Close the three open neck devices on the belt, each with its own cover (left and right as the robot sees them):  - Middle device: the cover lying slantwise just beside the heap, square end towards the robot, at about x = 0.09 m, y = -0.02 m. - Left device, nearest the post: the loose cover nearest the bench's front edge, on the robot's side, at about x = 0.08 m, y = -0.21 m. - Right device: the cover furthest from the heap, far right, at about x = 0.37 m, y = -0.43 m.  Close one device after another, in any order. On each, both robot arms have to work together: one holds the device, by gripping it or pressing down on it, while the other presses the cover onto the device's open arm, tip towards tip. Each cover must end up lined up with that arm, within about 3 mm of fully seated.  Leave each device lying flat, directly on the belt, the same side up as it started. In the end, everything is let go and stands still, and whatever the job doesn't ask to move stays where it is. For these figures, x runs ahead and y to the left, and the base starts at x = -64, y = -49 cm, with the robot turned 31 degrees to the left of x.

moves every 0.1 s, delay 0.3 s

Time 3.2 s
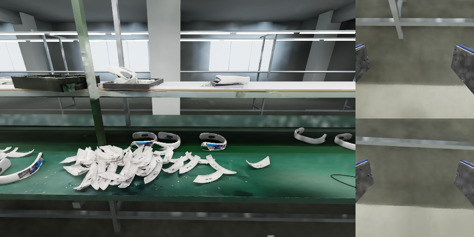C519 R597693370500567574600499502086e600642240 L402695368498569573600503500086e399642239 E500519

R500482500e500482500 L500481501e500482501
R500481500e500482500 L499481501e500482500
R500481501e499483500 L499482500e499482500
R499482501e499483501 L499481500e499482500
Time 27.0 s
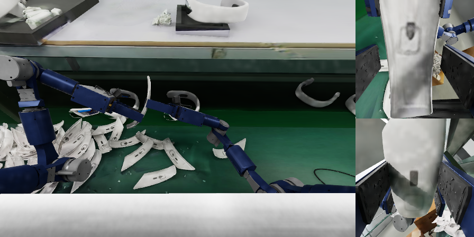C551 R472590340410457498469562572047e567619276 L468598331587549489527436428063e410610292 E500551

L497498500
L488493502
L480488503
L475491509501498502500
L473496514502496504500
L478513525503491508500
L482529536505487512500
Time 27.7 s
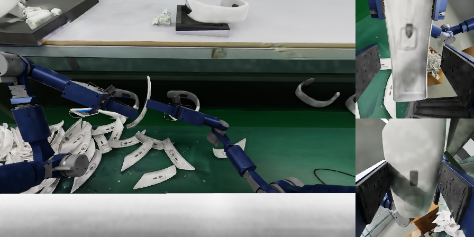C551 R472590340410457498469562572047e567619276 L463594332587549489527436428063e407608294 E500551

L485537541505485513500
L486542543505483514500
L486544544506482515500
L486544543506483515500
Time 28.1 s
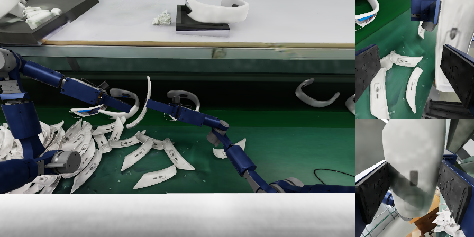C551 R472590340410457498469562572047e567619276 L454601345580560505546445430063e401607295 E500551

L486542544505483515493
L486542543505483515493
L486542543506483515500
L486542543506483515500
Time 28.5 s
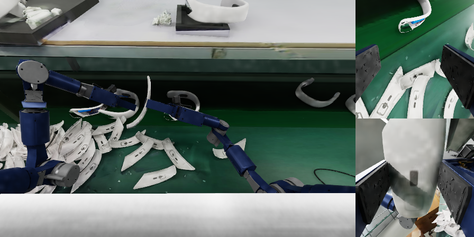C551 R472590340410457498469562572047e567619276 L448620365560575530574464442061e401612290 E500551

L486541543506483514500
L486540544506483515500
L489531534504487512500
L492522525503491508500
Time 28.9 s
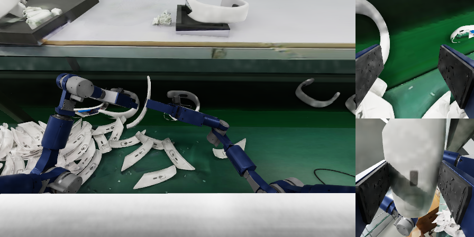C551 R472590340410457498469562572047e567619276 L441639384530582549592488463057e404614288 E500551

L496510512502496504500
L500501502
hold
hold
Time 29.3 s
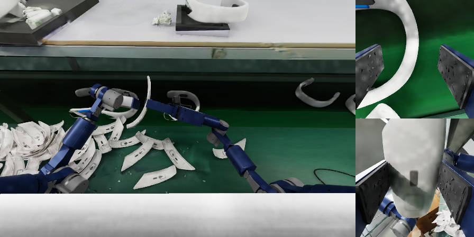C551 R472590340410457498469562572047e567619276 L436654396508582556598504480057e409614288 E500551

hold
L501503503500500500486
L502508506500500500486
L503513510501501500494
L503516513
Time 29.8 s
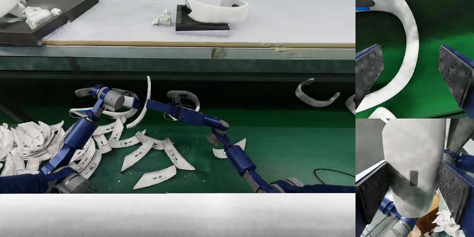C551 R472590340410457498469562572047e567619276 L436654397508582557598504480052e410614289 E500551

L502517513
L503515513
L502513510
L502509508
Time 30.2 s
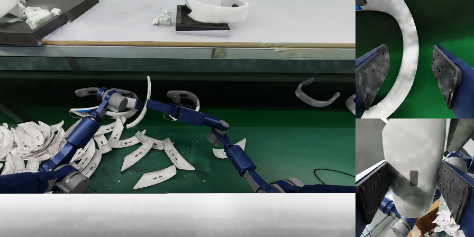C551 R472590340410457498469562572047e567619276 L437660401508582557598505479043e410613290 E500551

L501504505501500501460
L500500502501500500460
L500499500500500500482
L501499500500501500482
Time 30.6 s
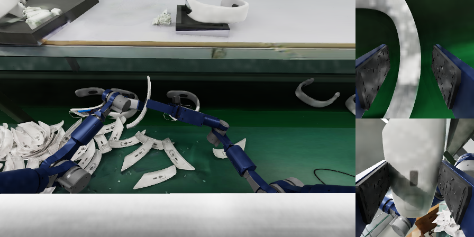C551 R472590340410457498469562572047e567619276 L438666405508582557598505479031e411611292 E500551

L500499500500500500482
hold
hold
hold
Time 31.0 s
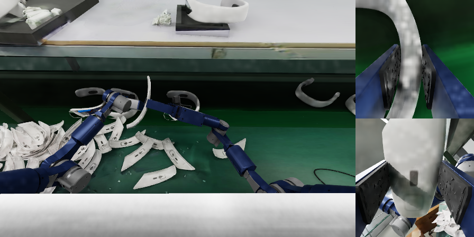C551 R472590340410457498469562572047e567619276 L438666406508581557598505479019e411610292 E500551

hold
R505497501497501496490 L500493499
R510495502495502492490 L500486498
R516493504492503487490 L500478496
R520493506489504483490 L501471495500502500490
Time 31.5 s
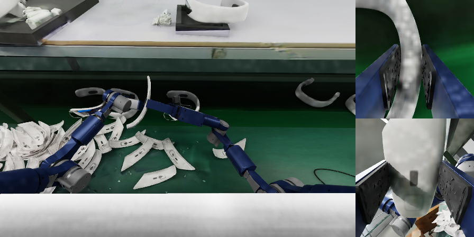C551 R472589340409459498470563571047e568619275 L438666405508582557598505480019e411610292 E500551

R522490505489505482490 L509468488502507497490
R522491505489504482490 L517468481504511495490
R522490505490504482490 L525470473505516493490
R522490505490504482490 L531471467506520491490
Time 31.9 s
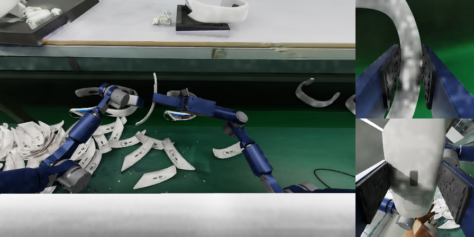C551 R479586342403478507487578561047e580622274 L440655403511581557597503476019e410611292 E500551

R523489506490504482490 L532470465507521491490
R523490506489504482490 L531471464507521491490
R523490506489504482490 L528472461507521490490
R523489505490504482490 L526475458507521490490
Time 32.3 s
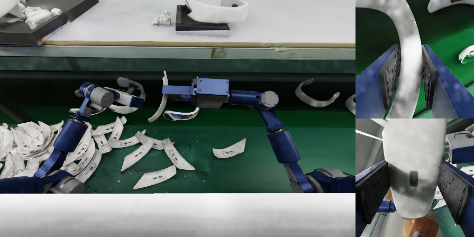C551 R489582344401507514512588545047e596616284 L452640392535573559588496452020e404616286 E500551

R523487505490503482490 L522478455507521489490
R523488505489503482490 L519478453507521489490
R523488505488504482490 L519479452508521489490
R523487505489504482490 L519479451508521489490
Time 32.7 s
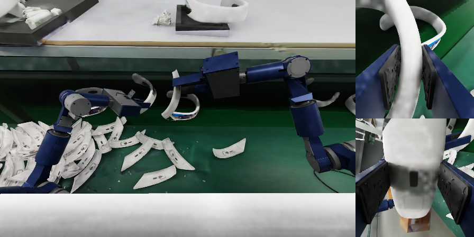C551 R498578345408536515538588528047e605600299 L464628374564559550566491426020e396621278 E500551

R519490505490503484490 L519478451507521489490
R514493504490503486490 L519478452508521489490
R500503503494502491490 L518478452508521489490
R488513503498500495490 L518477451507521489490
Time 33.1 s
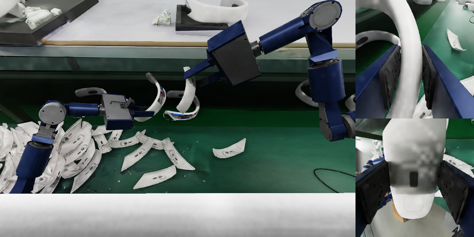C551 R508573348422562510562577510047e605580310 L473619353586541531537493408020e388623271 E500551

R481521502 L515482462506516491490
R477523502 L511486473504511494490
R481519502 L505493487502506497490
R486514501 L501498498
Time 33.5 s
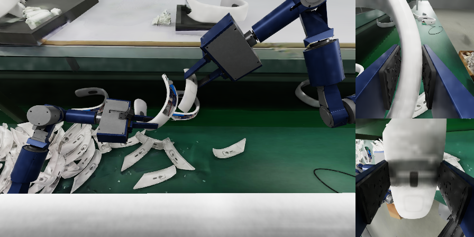C551 R507576349430572507572570503047e600571313 L480610332597524507507501400020e386624268 E500551

R493507500
R498501500
hold
hold
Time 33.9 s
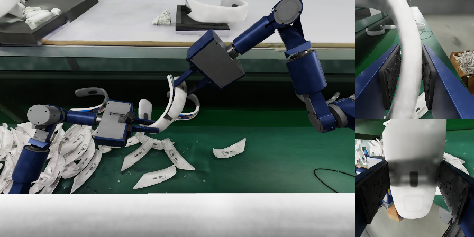C551 R500584350431572507572569503047e596575313 L482608327598520500499503400020e386624267 E500551

hold
R498501501499501502490
R495502502498501504490
R495505501498500505490
R495506501498500505490
R497507501499500503490
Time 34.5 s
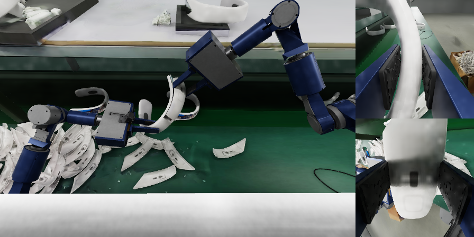C551 R499585350430571506571570502047e596576312 L482608327598520500499503400020e386624268 E500551

R499507501
R499504501
R500500500
hold
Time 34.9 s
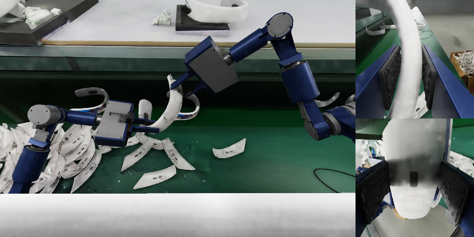C551 R497588350426567505567574500047e596581311 L482608327598520500499503400020e386624268 E500551

hold
R501502500
R503505501
R501505501
R498504500
R498502500
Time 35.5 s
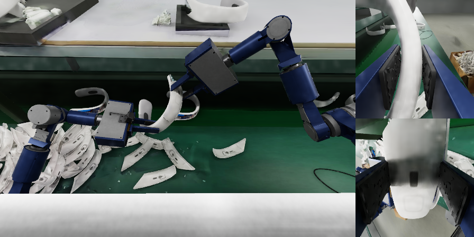C551 R498589350426567505567574500047e596582310 L482608327598520500499503400020e386624268 E500551

hold
hold
hold
hold
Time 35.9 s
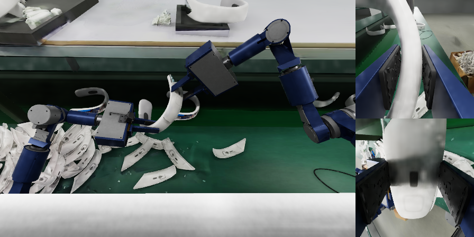C551 R498590351425566505567575500047e596583310 L482608327598520500499503400020e386624268 E500551

R499501500
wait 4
R501500500
R502502500
R503503500
R503502500
R502502501
R501502501
hold
hold
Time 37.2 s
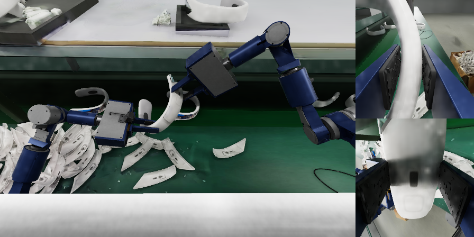C551 R498591351425566505566575500047e597584310 L482608328598520500499503400020e386624268 E500551

hold
hold
R502501500
R502502500
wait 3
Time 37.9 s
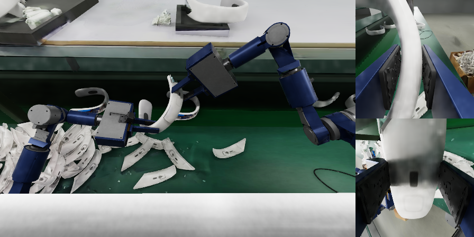C551 R498591351425566505566575500047e597584309 L482608327598520500499503400020e386624268 E500551

hold
R498499500499500499490
R495498500499500498490
R497498500500500498514
R499498500500501500514
R499499500500501500509
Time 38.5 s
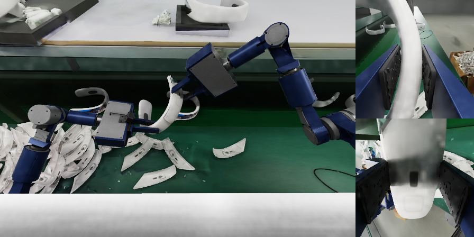C551 R498592351426567505567575500047e596584309 L482608327598520500499502400020e386624268 E500551

hold
hold
hold
R501498499
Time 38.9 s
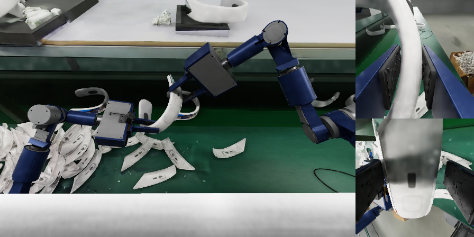C551 R498592351427568505568573499062e596583310 L482608327598520500499503400020e386624268 E500551

R502497499
R504493499500500500493
R507490499500500500493
R505494499500500500464
R502498500500500500466
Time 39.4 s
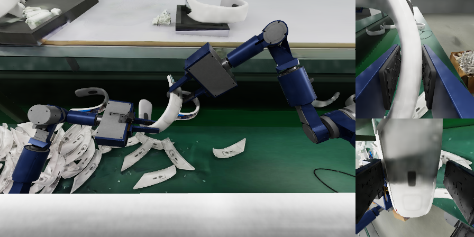C551 R498592351427568505568573499060e596583310 L482608327598520500499503400020e386624268 E500551

R499500500500500500488
R498501500
R497503501
R496504501
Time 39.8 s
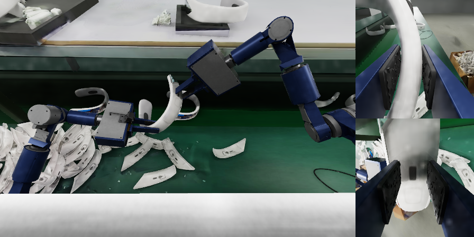C551 R500590351427568505568573499026e597582310 L482608327598520500499503400020e386624268 E500551

R496504500
R496504500
R497502505
R499500509
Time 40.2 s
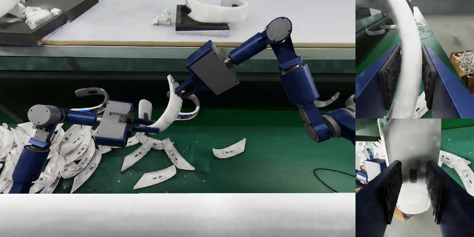C551 R499591351427568506568573499024e596582310 L482608327598520500499503400020e386624268 E500551

R499500510 L500498499
R499499511 L500498498
R500499506 L501499498
R500499502 L501499499
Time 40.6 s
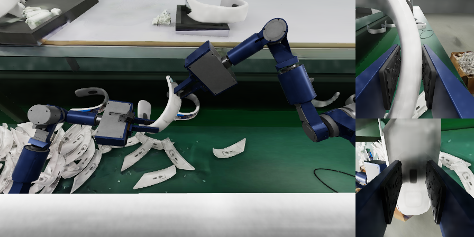C551 R498592353427568505568573499024e595582310 L481608328598521501501501400020e386624267 E500551

R500499496 L501498499
R500500491 L501498499
R500500489 L500499499
R499500488
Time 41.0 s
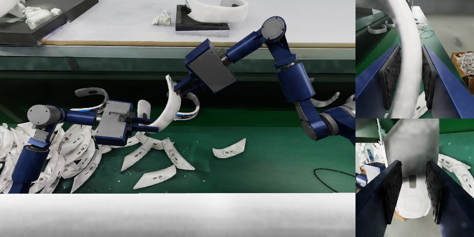C551 R498592355427568505568573499024e594581311 L481608329598521501501501400020e386624267 E500551

R499500490
R499500492
R499500494 L501498501
R499500497 L501498501
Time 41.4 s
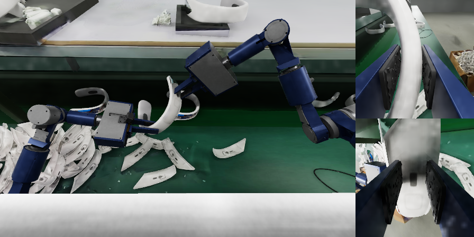C551 R498592352427568507568573499024e596583310 L481609327598521500499502400020e386624267 E500551

R499499498 L500498501
L500498501
R499500498 L500498501
R499500498 L501498501
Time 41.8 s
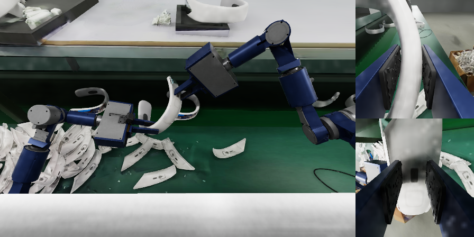C551 R498592351427568507568573499024e596584310 L482609327598521499499502400020e386624267 E500551

R500500498 L501498501
L500498501
R508492498500499500540 L500498501
R516484497500499500540 L500499502
R527474497500500500520 L497504511498495502490
R536466497 L494509519496491505490
R535476494499504498500 L489515532494485508490
R532490490497507496500 L486520542493481510490
